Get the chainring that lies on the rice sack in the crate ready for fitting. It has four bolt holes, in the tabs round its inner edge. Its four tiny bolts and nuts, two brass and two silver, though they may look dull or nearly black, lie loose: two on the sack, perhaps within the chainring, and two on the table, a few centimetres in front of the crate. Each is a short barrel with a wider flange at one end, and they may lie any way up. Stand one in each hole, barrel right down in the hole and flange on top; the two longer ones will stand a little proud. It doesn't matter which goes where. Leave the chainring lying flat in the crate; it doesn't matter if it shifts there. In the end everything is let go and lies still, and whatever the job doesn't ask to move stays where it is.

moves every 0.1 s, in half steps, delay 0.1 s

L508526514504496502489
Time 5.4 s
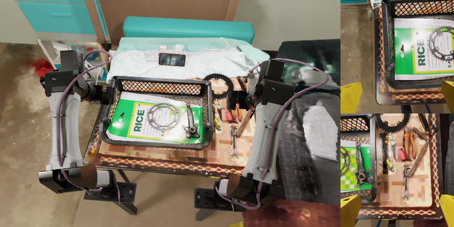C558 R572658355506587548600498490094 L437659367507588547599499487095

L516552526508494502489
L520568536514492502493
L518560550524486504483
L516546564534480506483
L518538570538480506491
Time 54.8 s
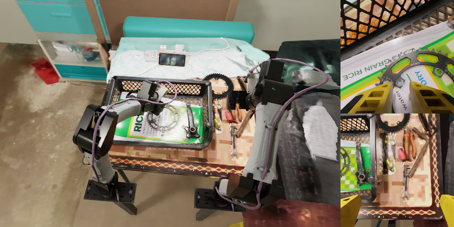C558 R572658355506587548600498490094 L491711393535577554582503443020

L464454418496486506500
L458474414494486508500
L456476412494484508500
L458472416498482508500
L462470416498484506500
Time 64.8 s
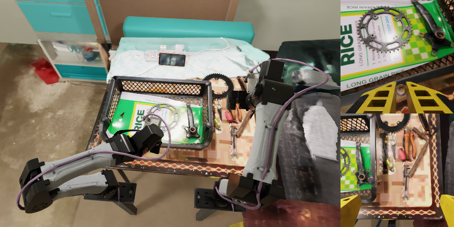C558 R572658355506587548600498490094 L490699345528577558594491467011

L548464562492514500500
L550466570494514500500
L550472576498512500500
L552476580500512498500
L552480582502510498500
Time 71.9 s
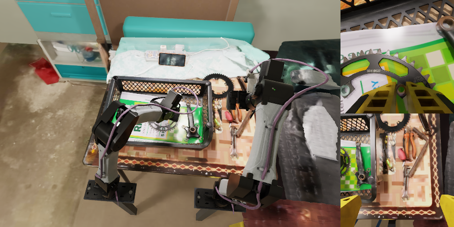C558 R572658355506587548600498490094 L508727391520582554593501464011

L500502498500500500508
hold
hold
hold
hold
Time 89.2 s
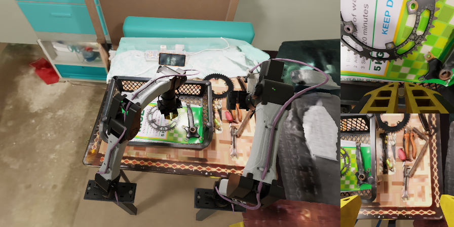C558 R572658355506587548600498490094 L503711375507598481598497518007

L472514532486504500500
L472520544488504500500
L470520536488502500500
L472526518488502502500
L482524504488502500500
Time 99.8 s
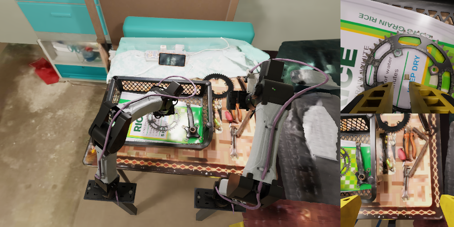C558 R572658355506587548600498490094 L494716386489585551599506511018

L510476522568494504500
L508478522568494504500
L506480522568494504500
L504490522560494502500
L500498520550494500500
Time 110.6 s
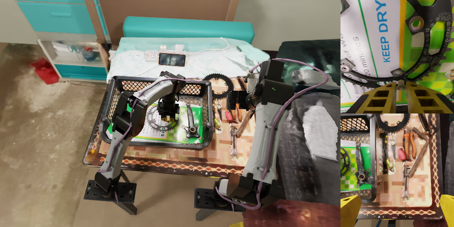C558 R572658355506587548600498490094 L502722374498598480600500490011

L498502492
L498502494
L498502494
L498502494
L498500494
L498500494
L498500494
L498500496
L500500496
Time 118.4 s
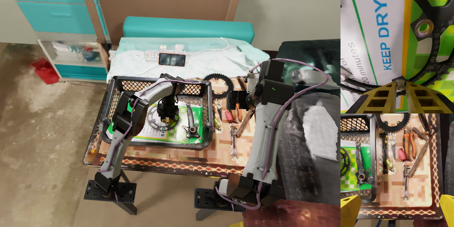C558 R572658355506587548600498490094 L501726374498598479600500490011

L492504488
L492504488
L494502490
L500496498
L500496498
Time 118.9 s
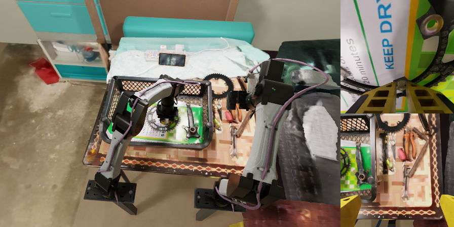C558 R572658355506587548600498490094 L500727373497597478600501490011

L500496498
L498496498
L498496498
L500496498
L500496498502502502514
L500496498502502502508
L500494498
L502492502
L500492502
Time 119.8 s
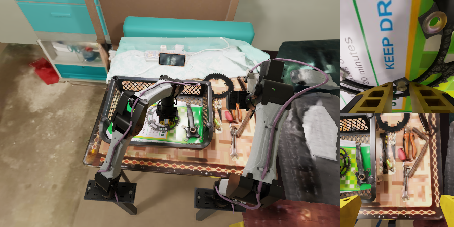C558 R572658355506587548600498490094 L500728373497597477600501490020

L502492502
L502492502
L502492502
L502492502
L502492502
L500492502
L500492502
L500492504
L500492504
L500492504
L500492502
L500492504
L500492504
L500492502
L500492504
L500492502
L500492504
L500492504
L500492504
L500492504
L500492504
L500492502
L500492502
L500492502
L500492502
L500492502
L500492502
L502480504504500496500
L504470506506500494500
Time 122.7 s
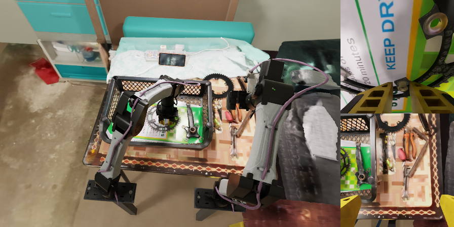C558 R572658355506587548600498490094 L500727373496597478599502490020

L508450508512500490500
L510432510516500486500
L508410512528500488513
L504398512536500492513
L500404514540498496522
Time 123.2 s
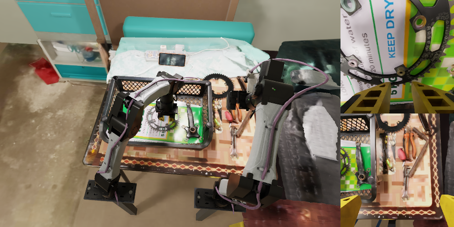C558 R572658355506587548600498490094 L500715375501599490599498489031

L496420514542496498515
L490456520534494500521
L488482526526494500514
L492496530520494500508
L496500530518496498500
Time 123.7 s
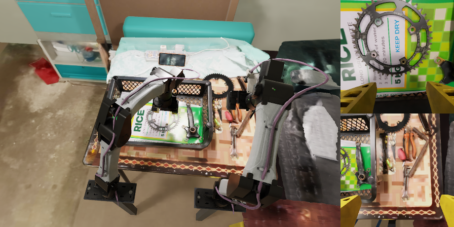C558 R572658355506587548600498490094 L499704377500600509599501488059

L496496528516496496500
L496492526518496496500
L494490528518496494500
L496492522514496494500
L498494520510496494500
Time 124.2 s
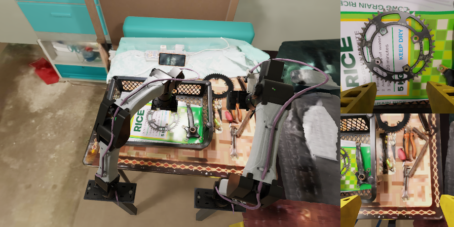C558 R572658355506587548600498490094 L498704379499599516599503488059

L500496516508498496500
L500498512506498496500
L500498512506498496500
L500498512506498496500
L500498512506498496500
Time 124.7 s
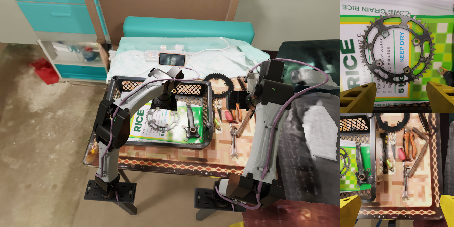C558 R572658355506587548600498490094 L498704380499599517599503489059

L500498510506498494500
L502498510504498494500
L502498510504498494500
L500496510504498494500
L500496510504498494500
L502496510504498494500
L502496510504498494500
L502496510504498494500
L502496510504498494500
L502496510504498494500
L502496508504498496500
L502498504
hold
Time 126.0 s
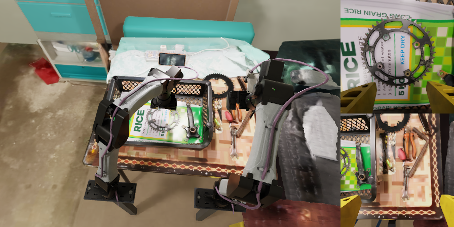C558 R572658355506587548600498490094 L497703382500598519599502490059

hold
hold
hold
hold
hold
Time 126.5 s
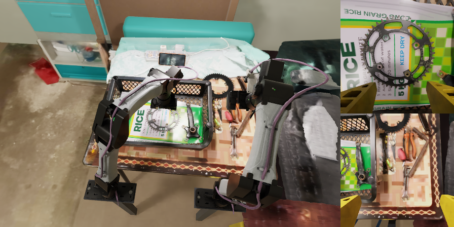C558 R572658355506587548600498490094 L497704382500598519599502490059

hold
hold
hold
hold
hold
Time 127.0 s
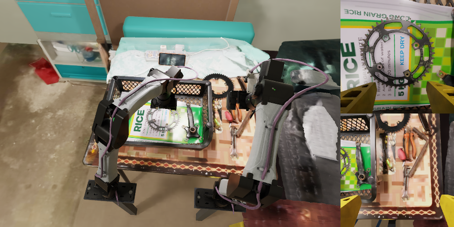C558 R572658355506587548600498490094 L497704382500598519599502490059

hold
hold
hold
hold
hold
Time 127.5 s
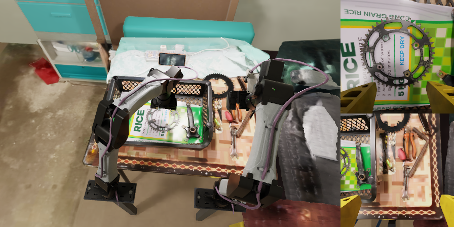C558 R572658355506587548600498490094 L497704382500598519599502490059

hold
hold
hold
hold
hold
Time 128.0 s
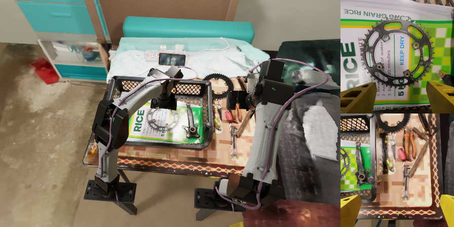C558 R572658355506587548600498490094 L497704382500598519599502490059

done
